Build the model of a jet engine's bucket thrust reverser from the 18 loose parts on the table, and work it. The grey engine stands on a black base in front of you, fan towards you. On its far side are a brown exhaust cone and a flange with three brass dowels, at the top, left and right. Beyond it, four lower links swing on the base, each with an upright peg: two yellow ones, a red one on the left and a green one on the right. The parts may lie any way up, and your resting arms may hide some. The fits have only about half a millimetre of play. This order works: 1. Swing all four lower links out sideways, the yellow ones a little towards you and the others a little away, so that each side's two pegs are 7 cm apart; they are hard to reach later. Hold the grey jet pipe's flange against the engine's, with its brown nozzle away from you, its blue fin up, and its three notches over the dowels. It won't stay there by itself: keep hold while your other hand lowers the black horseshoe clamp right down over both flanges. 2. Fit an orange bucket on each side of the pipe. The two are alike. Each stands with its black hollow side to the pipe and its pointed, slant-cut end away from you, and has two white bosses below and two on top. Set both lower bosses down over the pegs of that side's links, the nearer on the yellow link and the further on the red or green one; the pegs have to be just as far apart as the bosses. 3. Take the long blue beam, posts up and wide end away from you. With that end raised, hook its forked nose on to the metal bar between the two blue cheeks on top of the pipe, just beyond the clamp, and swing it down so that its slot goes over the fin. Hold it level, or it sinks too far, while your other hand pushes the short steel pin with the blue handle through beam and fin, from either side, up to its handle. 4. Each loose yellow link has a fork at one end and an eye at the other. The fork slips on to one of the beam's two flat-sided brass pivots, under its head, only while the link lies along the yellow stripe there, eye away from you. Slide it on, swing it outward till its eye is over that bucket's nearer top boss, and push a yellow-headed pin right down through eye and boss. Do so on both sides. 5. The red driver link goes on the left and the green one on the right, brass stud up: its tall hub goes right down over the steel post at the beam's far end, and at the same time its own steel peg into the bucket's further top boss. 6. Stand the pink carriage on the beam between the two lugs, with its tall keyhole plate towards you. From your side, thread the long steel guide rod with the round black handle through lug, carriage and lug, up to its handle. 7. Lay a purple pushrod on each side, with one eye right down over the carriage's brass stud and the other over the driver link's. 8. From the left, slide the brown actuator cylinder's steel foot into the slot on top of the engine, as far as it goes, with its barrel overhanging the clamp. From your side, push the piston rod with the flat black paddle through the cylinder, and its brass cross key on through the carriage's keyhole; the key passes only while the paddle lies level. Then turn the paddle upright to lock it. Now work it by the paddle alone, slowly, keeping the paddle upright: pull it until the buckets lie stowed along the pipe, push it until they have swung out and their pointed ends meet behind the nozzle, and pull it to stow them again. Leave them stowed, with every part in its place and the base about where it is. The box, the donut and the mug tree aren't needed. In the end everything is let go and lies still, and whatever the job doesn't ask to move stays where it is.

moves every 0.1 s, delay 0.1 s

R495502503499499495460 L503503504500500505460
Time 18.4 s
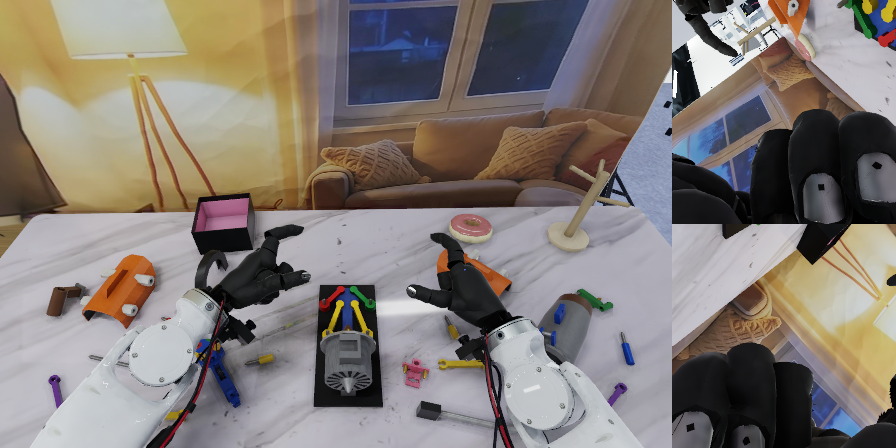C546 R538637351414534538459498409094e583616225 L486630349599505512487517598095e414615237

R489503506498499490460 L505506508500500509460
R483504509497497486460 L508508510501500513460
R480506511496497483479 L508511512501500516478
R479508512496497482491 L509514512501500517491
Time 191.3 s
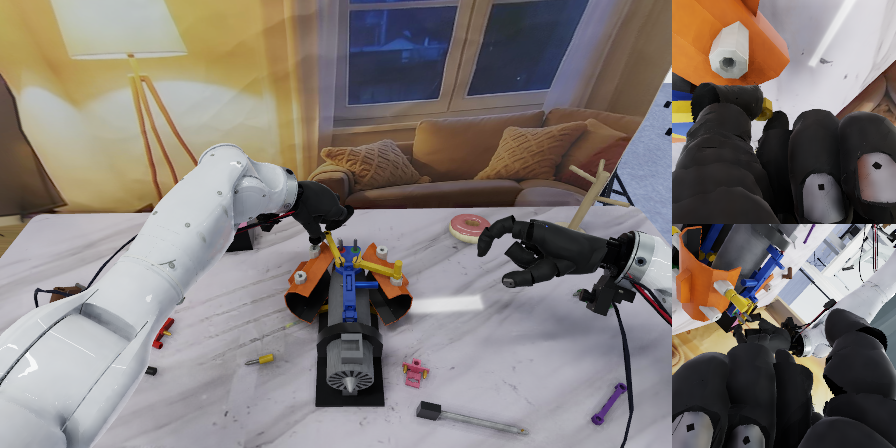C546 R557610336414539467533492406042e614583244 L496639380526596486550499587013e439588285

hold
hold
hold
hold
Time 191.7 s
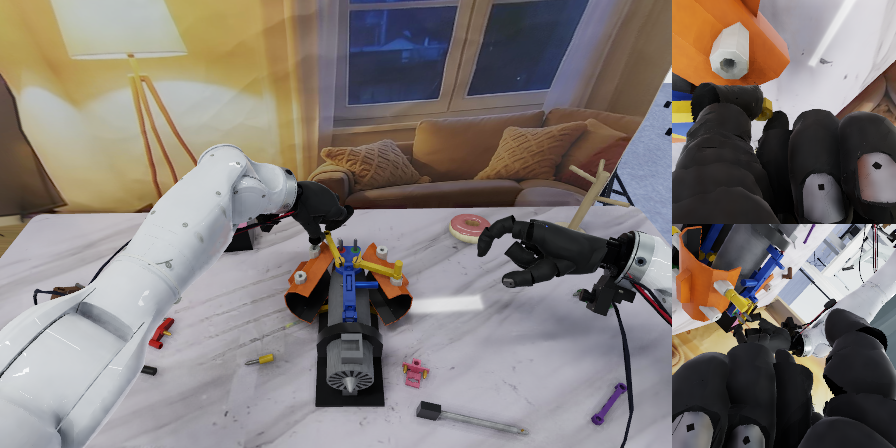C546 R557610336414539467533492406042e614583244 L496639380526596486550499587013e438588286

hold
hold
hold
hold
hold
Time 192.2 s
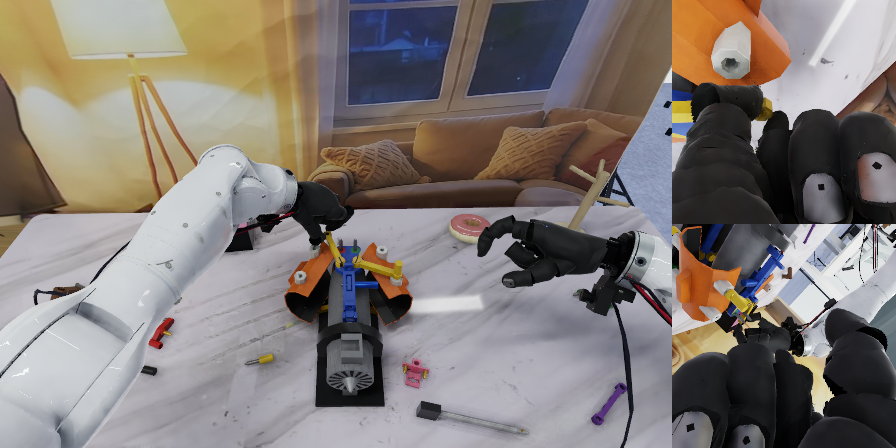C546 R557610336414539467533492406042e614583244 L496639380526596486550499587013e437589285

hold
L498499499501496500491
L495499497502492500491
L495499495502490499491
L495500495501490499491
L496500496500491499491
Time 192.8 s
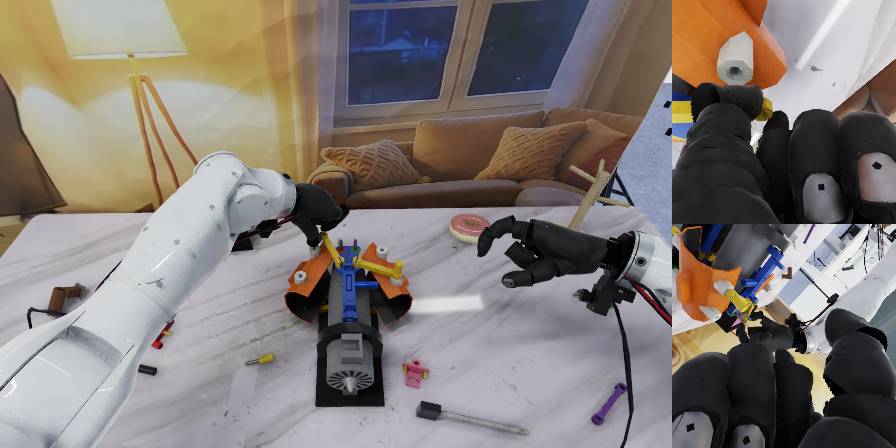C546 R557610336414539467533492406042e614583244 L494638379527596491539497592013e435593281

L496500496500491500491
L495500496500490500491
L497500497500494499491
L499500498
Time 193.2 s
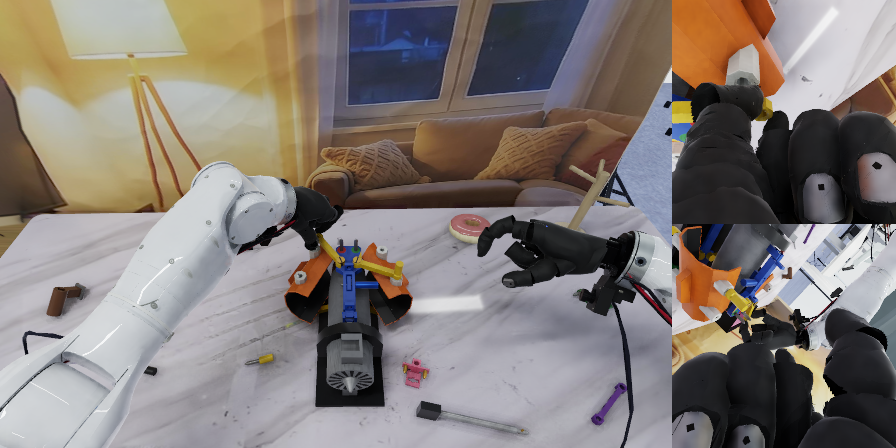C546 R557610336414539467533492406042e614583244 L492638377528596495526497596013e433598278

hold
hold
hold
L498499498500494500491
L495499496500489500491
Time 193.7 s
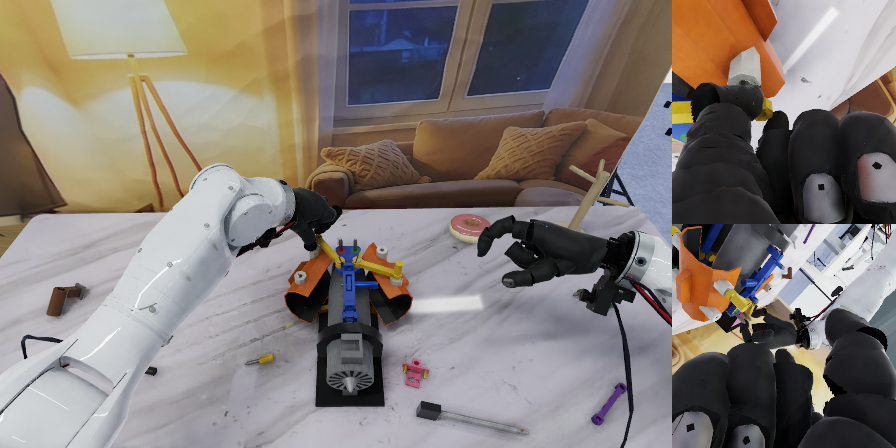C546 R557610336414539467533492406042e614583244 L491638377528596495524497597013e433599277

L494499493500486500491
L492500492500484500491
L493500491501483499491
L494500490501482499491
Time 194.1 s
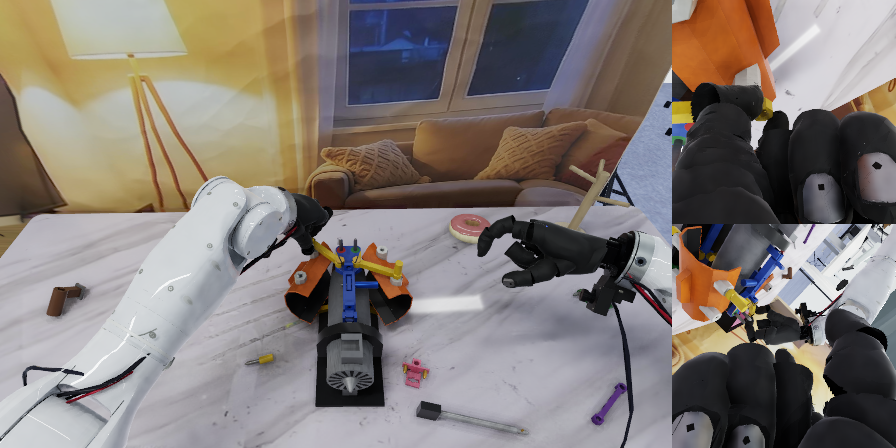C546 R557610336414539467533492406042e614583244 L487638374528596503500497600013e433604271

L496500490500482500491
L496499490500483500491
L497499489500483499491
L497499489500482499491
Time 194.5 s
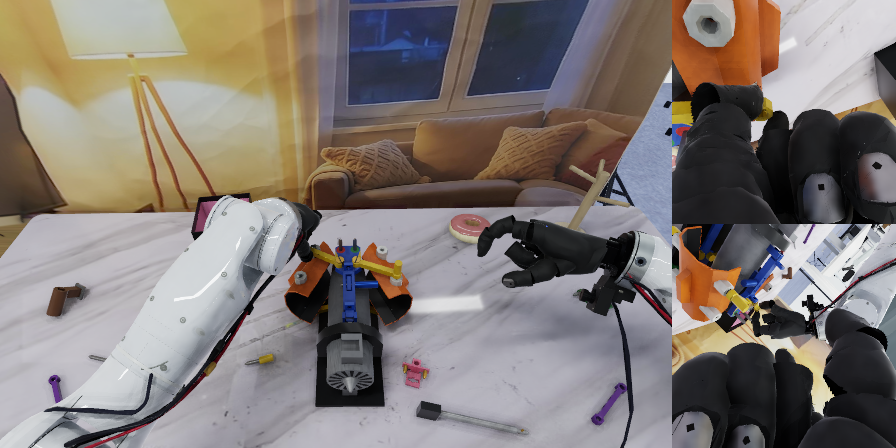C546 R557610336414539467533492406042e614583244 L484639370527596510474498596013e436608267

L498499489501482500491
L499499489501483500491
L500499489500483499491
L500499489500483499491
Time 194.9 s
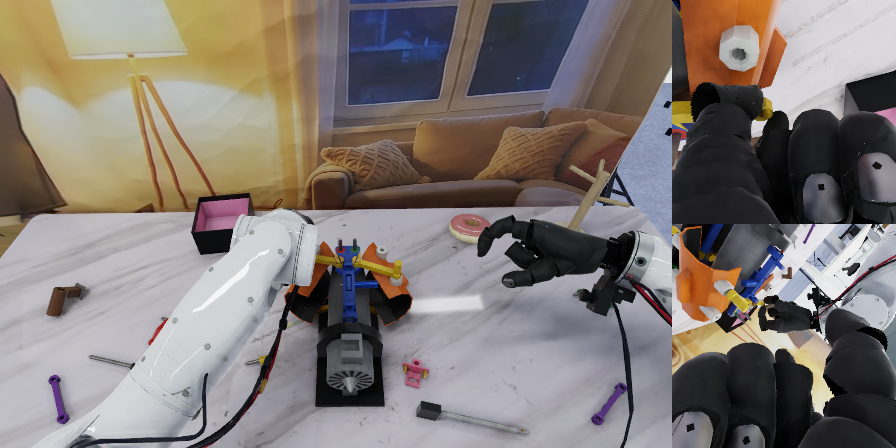C546 R557610336414539467533492406042e614583244 L483639366524596516452497588013e439610264

L501499489500483500491
L502499489500483500491
L502499494500490500491e518503495
L503499495500492500491e521503493
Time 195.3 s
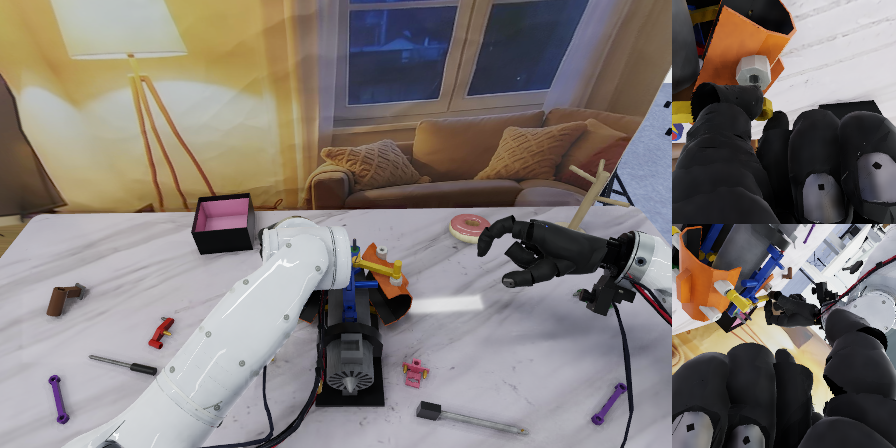C546 R557610336414539467533492406042e614583244 L483638362519596521433497574013e445611263

L502500493500489499491
L503500493500488499491
L502500496500493499491e521502491
L503500496500494500491e526502489
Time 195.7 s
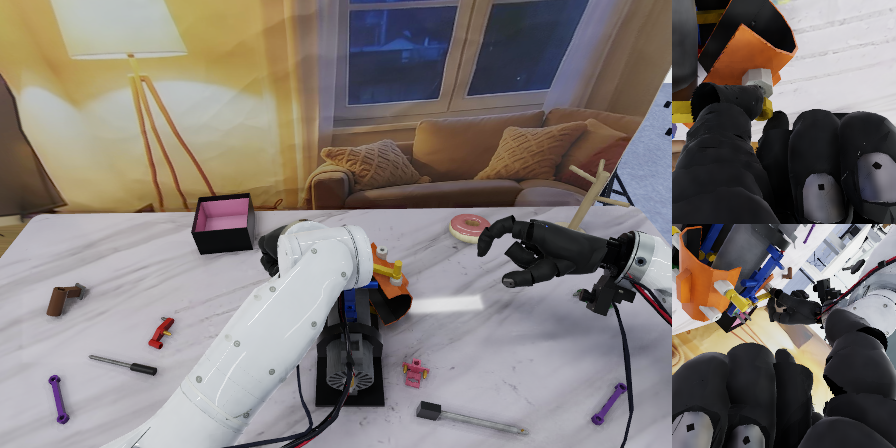C546 R557610336414539467533492406042e614583244 L483638359516596523423497564013e452611261

L502501494500490499491
L503501494500491499491
L502500497500495499491e515499494
Le511500495
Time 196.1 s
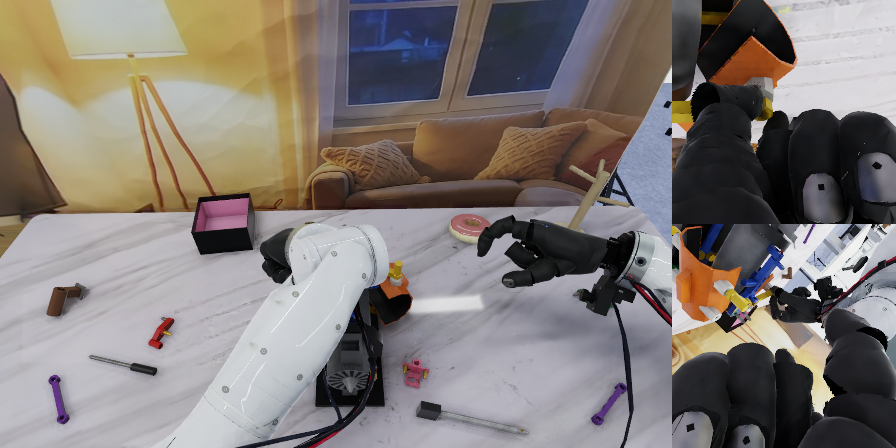C546 R557610336414539467533492406042e614583244 L483638357513596525416497555013e460611258

hold
hold
hold
R510501503500504497495 L501499501500500500519
R520502506499509495495 L501499501500500500519
